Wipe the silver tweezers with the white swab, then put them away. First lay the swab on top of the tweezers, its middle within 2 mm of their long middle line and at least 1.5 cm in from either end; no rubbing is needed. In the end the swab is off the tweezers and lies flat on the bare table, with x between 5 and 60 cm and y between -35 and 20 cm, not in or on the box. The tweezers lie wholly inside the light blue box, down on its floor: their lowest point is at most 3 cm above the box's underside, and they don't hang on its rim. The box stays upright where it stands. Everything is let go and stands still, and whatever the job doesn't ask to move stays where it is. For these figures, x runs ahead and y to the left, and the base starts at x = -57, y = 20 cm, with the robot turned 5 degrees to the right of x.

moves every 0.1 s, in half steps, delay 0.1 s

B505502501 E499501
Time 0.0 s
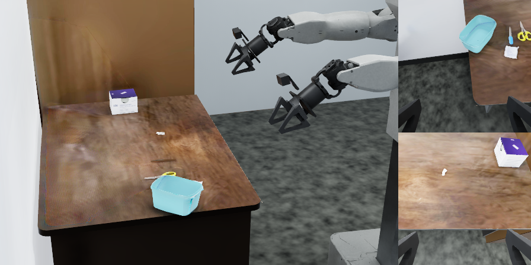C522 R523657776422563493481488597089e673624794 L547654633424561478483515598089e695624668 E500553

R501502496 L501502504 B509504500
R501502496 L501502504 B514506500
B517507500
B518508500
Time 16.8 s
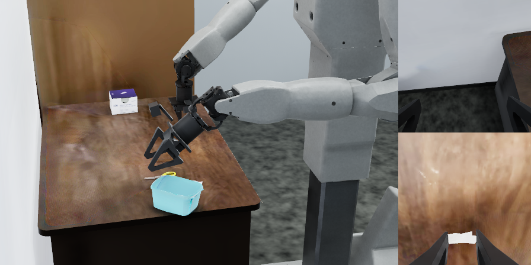C522 R483705752500600500404500474028e560591800 L466654579424561478483515598089e614624613 E500553

R483492450500462500500
R483492446500460500500
R480492441498460502500
R482492444500462502500
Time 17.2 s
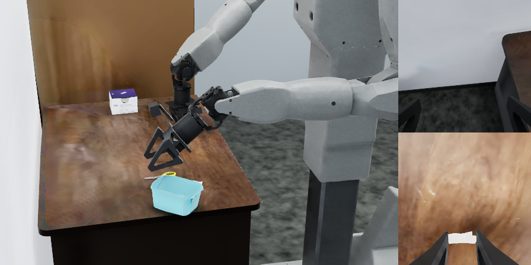C522 R481704742500600500415500448028e555592797 L466654579424561478483515598089e614624613 E500553

R483492446500462500500
R484492444500462500500
R482492444500462500500
R482492444500460500500
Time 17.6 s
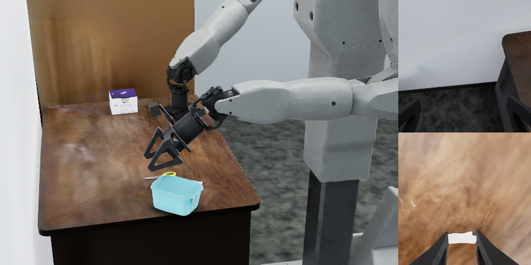C522 R479703732500600499432500427028e550593793 L466654579424561478483515598089e614624613 E500553

R482494444500460500500
R482492444500462502500
R482492444500462502500
R483492446500462500500
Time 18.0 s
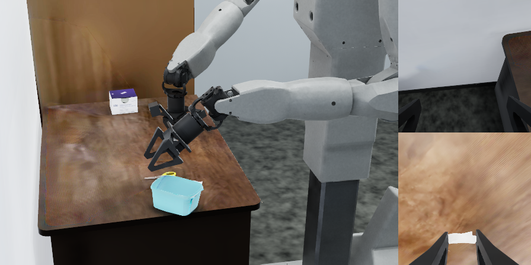C522 R477703721500600499454500411028e545594787 L466654579424561478483515598089e614624613 E500553

R481494446500462500500
R480492443500462502500
R480492441500460502500
R482492442500460502500
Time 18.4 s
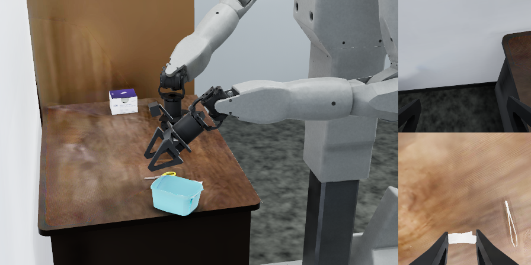C522 R475702711501600500480500402028e539595781 L466654579424561478483515598089e614624613 E500553

R484494456500462500500
R487494469500462500500
R482502476500476502500
R480510478500488502500
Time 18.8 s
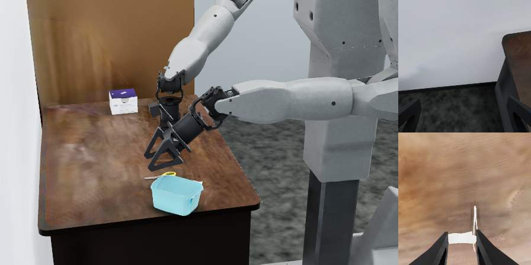C522 R474702702501600498507498400028e534595775 L466654579424561478483515598089e614624613 E500553

R482514485
R486512485
R491510482500496500500e479494480
R493508484e479492482
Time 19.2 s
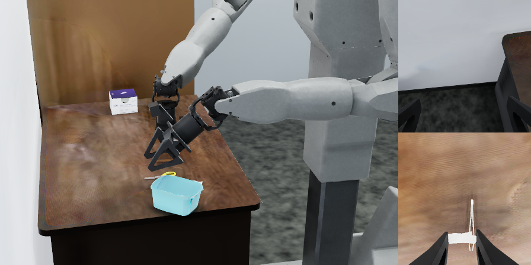C522 R471705700500600499510499401028e532595771 L466654579424561478483515598089e614624613 E500553

R485500491
R483498495
R489504496
R494508501
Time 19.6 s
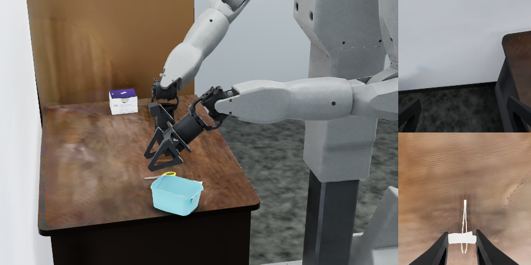C522 R470706698500600499512499401028e530595769 L466654579424561478483515598089e614624613 E500553

R494508497
R496504499e487492494
Re488492498
R492496501
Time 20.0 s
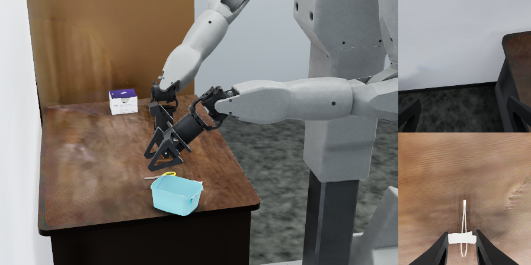C522 R470708698501600500512500401028e529595767 L466654579424561478483515598089e614624613 E500553

R492494499
R498498502
hold
hold
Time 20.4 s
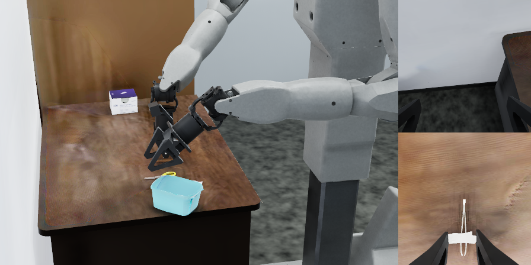C522 R469708698500600500512499401028e528594767 L466654579424561478483515598089e614624613 E500553

R494490501
R488480500
R476484498
R470490499
R471498501502502500500
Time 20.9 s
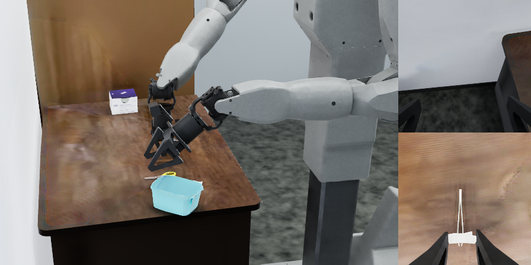C522 R467705697500600499512499401028e527594767 L466654579424561478483515598089e614624613 E500553

R478500498
R483500491500502500500e482490485
R492498490e481488491
R493498495
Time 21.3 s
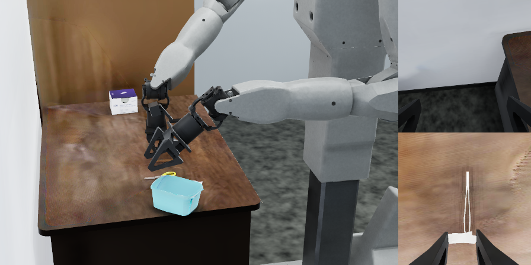C522 R463706698501600500510500401028e525593764 L466654579424561478483515598089e614624613 E500553

R496504499
R504510501
R506512499
R507508497
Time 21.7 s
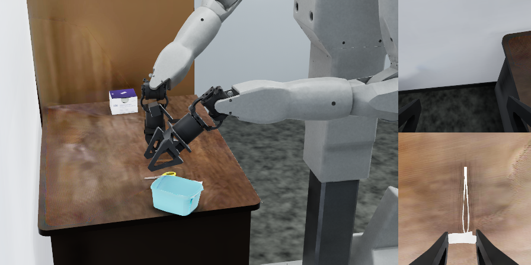C522 R462706698500600500510500400028e524592764 L466654579424561478483515598089e614624613 E500553

R505504497
R506504499
R504504501
R504504501
R506504499
R506504499
R504502501
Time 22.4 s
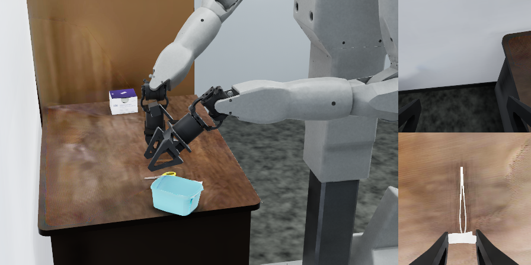C522 R462706697500600499509499400028e524592763 L466654579424561478483515598089e614624613 E500553

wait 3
R500502500
R502504500
R504506501
R506508499
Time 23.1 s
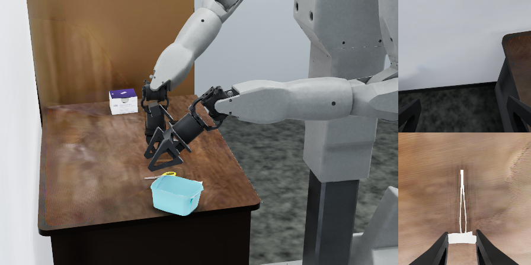C522 R462707697500600499509499400028e524592763 L466654579424561478483515598089e614624613 E500553

R508510501
R508510499
R506508499e492494499
R506508501e492492499
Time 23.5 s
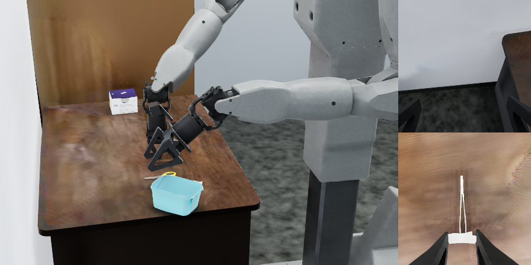C522 R464709697500600500510500400028e524593763 L466654579424561478483515598089e614624613 E500553

R504504501500498500500
R495498495
R494498497
R498500498
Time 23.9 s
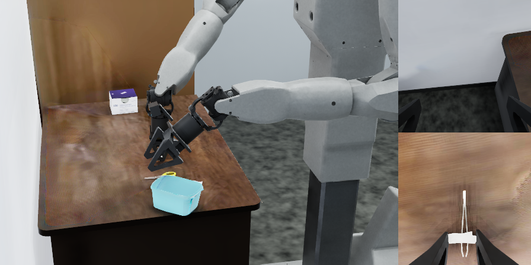C522 R466711698501600500511500401028e524592763 L466654579424561478483515598089e614624613 E500553

hold
R498498498
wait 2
R496496497
R497496495
R495494495
R497494495
R497494495
R498496500
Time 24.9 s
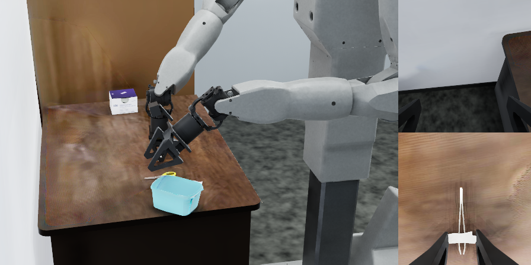C522 R465710697500600500511500401028e524592763 L466654579424561478483515598089e614624613 E500553

hold
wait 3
R498498500500500500514
R500500500500500500510
R500500502500500500506
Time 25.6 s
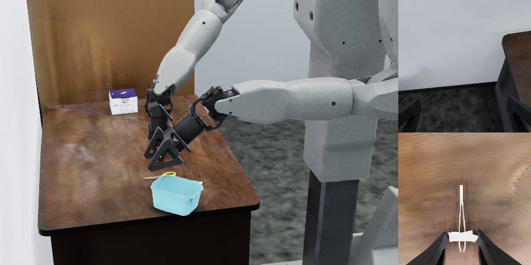C522 R465710697500600500511500401034e524592763 L466654579424561478483515598089e614624613 E500553

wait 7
R502502498
R504506499
R502504500500500500485
R502504498500500498485
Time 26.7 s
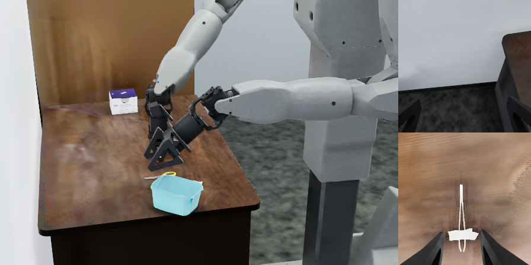C522 R465710697500600500511500401034e524592763 L466654579424561478483515598089e614624613 E500553

R502502498498500500492
hold
hold
hold
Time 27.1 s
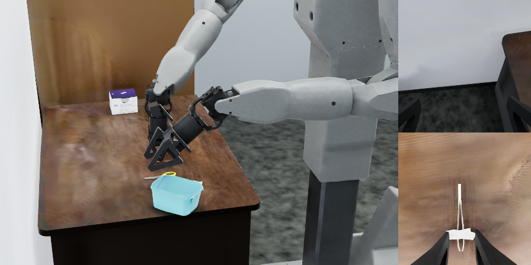C522 R465710696500600499511499401026e523592762 L466654579424561478483515598089e614624613 E500553

R496492501
R489484502
R485478524
R479478547
R477480557
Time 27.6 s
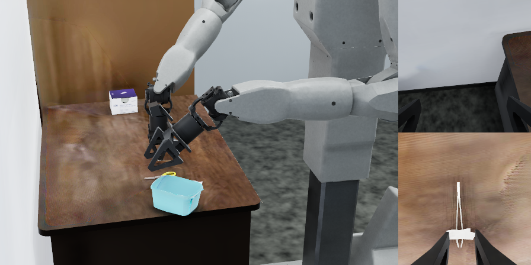C522 R465708696500600498512498401025e523591764 L466654579424561478483515598089e614624613 E500553

R487496550
R500508533
R506512523e499494508
R506510513e497494504
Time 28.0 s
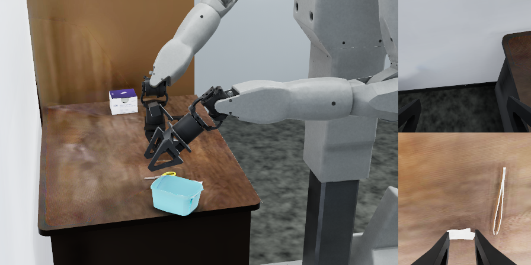C522 R461707706500600499510499401025e523589769 L466654579424561478483515598089e614624613 E500553

R503510517
R499506514
R498504510
R503508507
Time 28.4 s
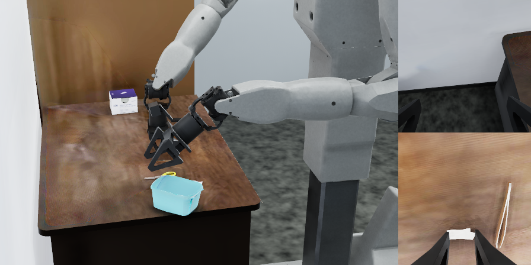C522 R464709707501600498511498401025e523589769 L466654579424561478483515598089e614624613 E500553

R505512505
R506510503
R504506503
R504504503
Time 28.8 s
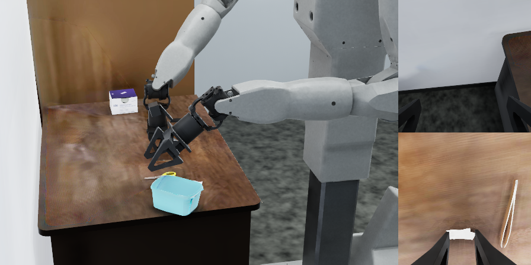C522 R463710708500600498510498401025e523589770 L466654579424561478483515598089e614624613 E500553

hold
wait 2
R504506501
R506508499
R506512499
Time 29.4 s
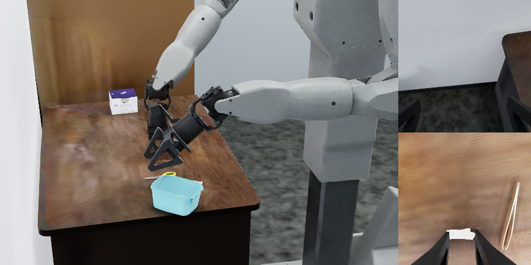C522 R463710708500600499510499401025e524589769 L466654579424561478483515598089e614624613 E500553

R509512498
R507508497500500498518
R507506497500500498518
R507504497500500498512
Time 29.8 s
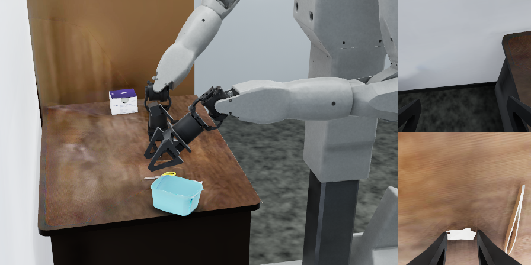C522 R464711709500600499510499401035e524589769 L466654579424561478483515598089e614624613 E500553

R503502496
hold
hold
hold
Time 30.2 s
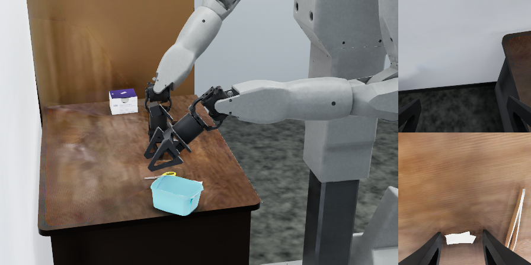C522 R464712708500600499510499401041e524590769 L466654579424561478483515598089e614624613 E500553

R491482502
R482466507
R481460482500500500485
R477464469500500502485
R482472462500500502491
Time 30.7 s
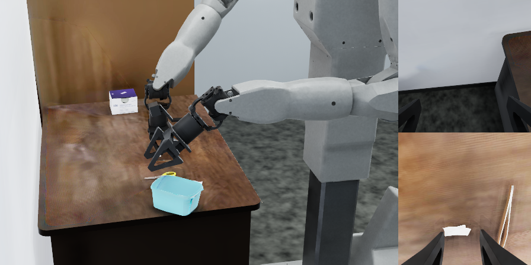C522 R463708707501600500511500401031e523589769 L466654579424561478483515598089e614624613 E500553

R499492461
R507504463
R509508471498498500500
R508508481
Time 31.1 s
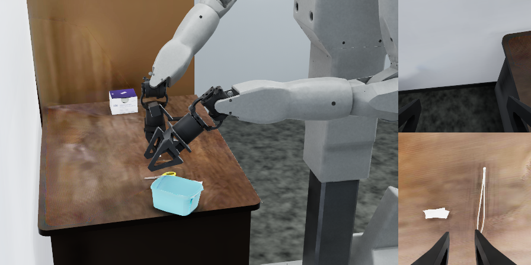C522 R462706700500600499512499401025e522589766 L466654579424561478483515598089e614624613 E500553

R506508487
R506508489
R505508495
R505510497
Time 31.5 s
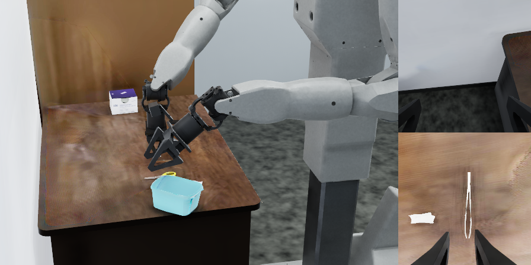C522 R463707698500600499512499401025e522590764 L466654579424561478483515598089e614624613 E500553

R507510497
R507510497
R504508499
R502504500
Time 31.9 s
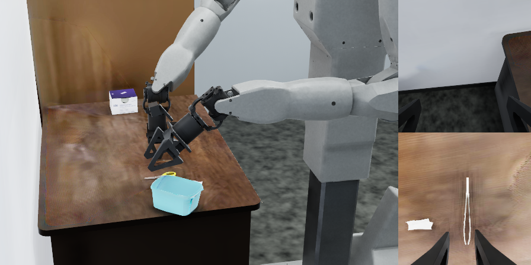C522 R464708697501600499511499401025e522590763 L466654579424561478483515598089e614624613 E500553

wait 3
R502504498
R505508497
R507512495
R507512495
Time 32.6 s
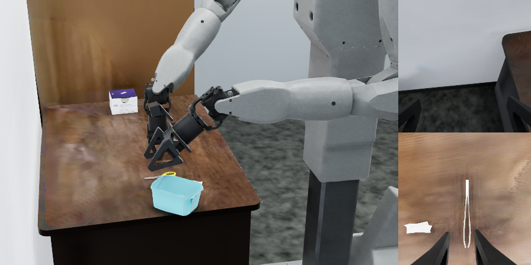C522 R464709697500600499511499401025e522591763 L466654579424561478483515598089e614624613 E500553

R507512495
R507510495
R505506497500500500481
R502504498500498500481
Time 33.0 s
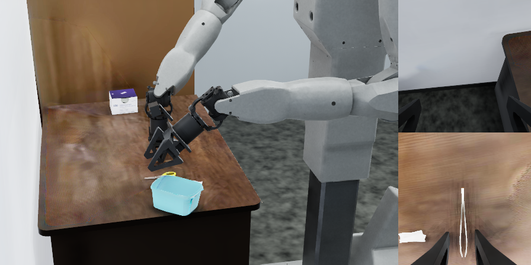C522 R465711696501600499511499401021e523592762 L466654579424561478483515598089e614624613 E500553

R500502500500500500490
hold
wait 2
R495474481500506500500
R493448460500512500500
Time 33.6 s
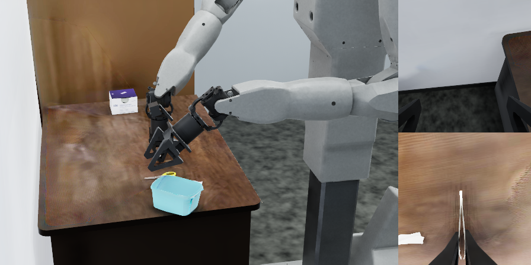C522 R466711696500600500511500401006e523592761 L466654579424561478483515598089e614624613 E500553

R502444435498516500500
R508452424498516502500
R514462423498516500500
R514476448496508499500
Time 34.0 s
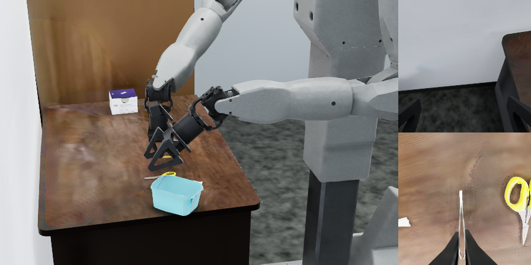C522 R466703687500600501499501400006e522592760 L466654579424561478483515598089e614624613 E500553

R513476450498510500500
R514472444500516500500
R518468432498518498500
R511478449498508500500
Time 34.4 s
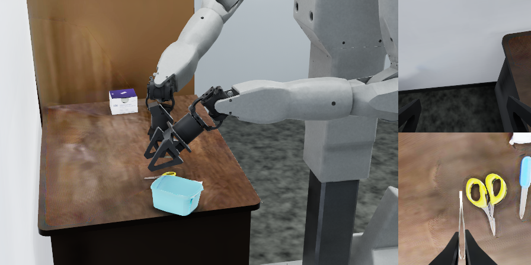C522 R468698677499600501489501401006e522593756 L466654579424561478483515598089e614624613 E500553

R517476440496508499500
R515470440498516500500
R519466430498518498500
R511478451498510500500
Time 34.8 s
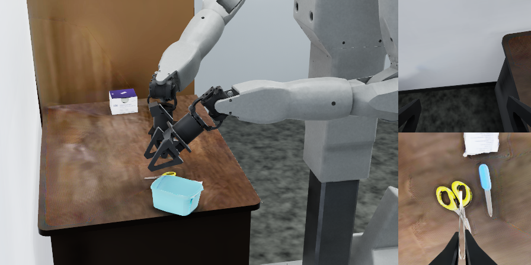C522 R470693666500600501480500402006e522595751 L466654579424561478483515598089e614624613 E500553

R515486442498508500500
R518490434500514500500
R522490425500516498500
R519490440496508497500
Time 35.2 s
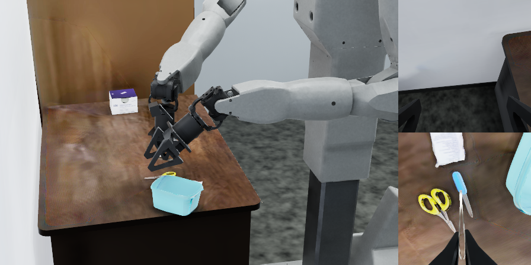C522 R472691656499600501470501404006e523597744 L466654579424561478483515598089e614624613 E500553

R517492440496510499500e512516457
R513496437498516500500e516516446
R518502436500516498500
R518500446500508498500
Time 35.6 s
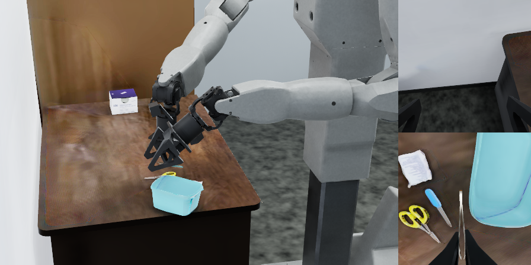C522 R474689644500600499461499408006e524599734 L466654579424561478483515598089e614624613 E500553

R518494446498506500500
R512496457500508500500
R508498465500508500500
R507498473500508500500
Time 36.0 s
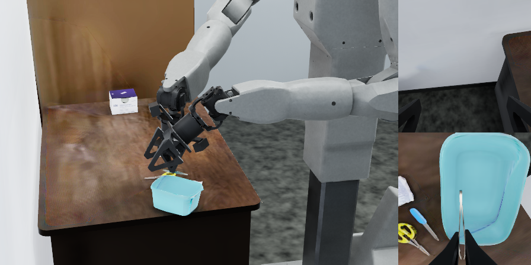C522 R478689634500600499456499410006e526600726 L466654579424561478483515598089e614624613 E500553

R504496476
R503498482500504500500
R503498486
R503498482500504500500
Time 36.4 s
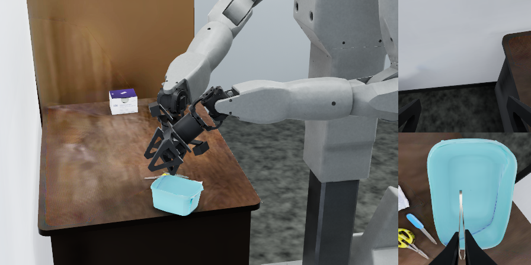C522 R479689631500600499452499412006e526601722 L466654579424561478483515598089e614624613 E500553

R505498483
R505498483500502498500
R502496490
R501496494
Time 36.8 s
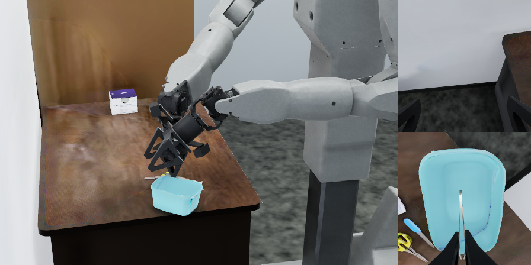C522 R479690628500600500451500413006e527601720 L466654579424561478483515598089e614624613 E500553

R498496498
hold
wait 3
R500528502
R500556502
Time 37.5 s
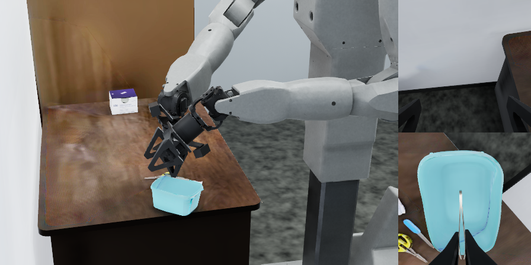C522 R479690628500600500450500413006e527601719 L466654579424561478483515598089e614624613 E500553

R504560501
R510552500
R509542496
R503534494
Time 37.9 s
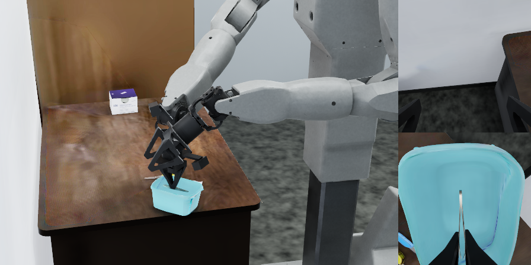C522 R479700628501600500449500414006e529602714 L466654579424561478483515598089e614624613 E500553

R503528496
R502524498
R504520499
R502516498
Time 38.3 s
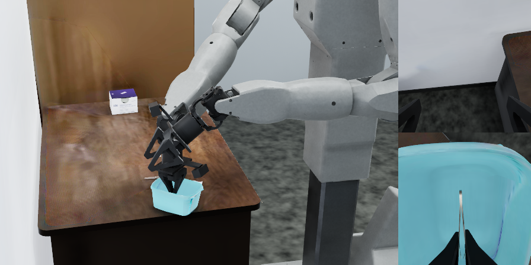C522 R479705628501600500449500414006e531602710 L466654579424561478483515598089e614624613 E500553

R502516498
R502516498
R503516496
R505514497
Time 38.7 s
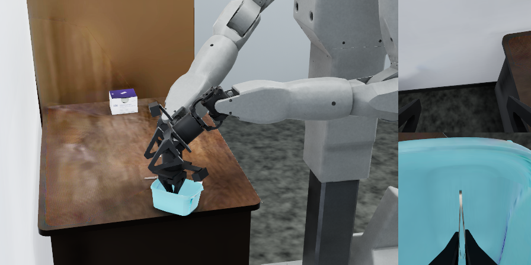C522 R479708628501600500449500414006e532602708 L466654579424561478483515598089e614624613 E500553

R505508497
R502502498
hold
hold
